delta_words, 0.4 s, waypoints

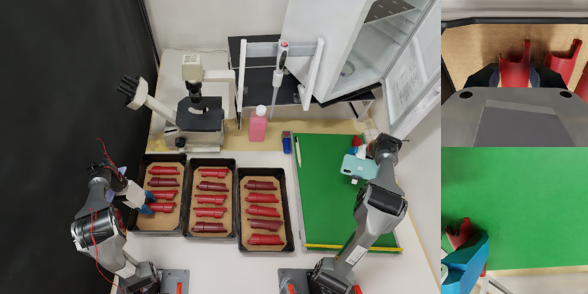R 559 948 592, 14 91 38, -95 1 31, 45. L -284 980 381, 24 97 1, 0 -1 100, 33. Camera 1007, -2 83 56, 100 2 0

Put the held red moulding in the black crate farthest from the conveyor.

R left 4 down 2 away 2 tipaway 0 close 6 L right 2 down 3 away 1 tipaway 0 open 15
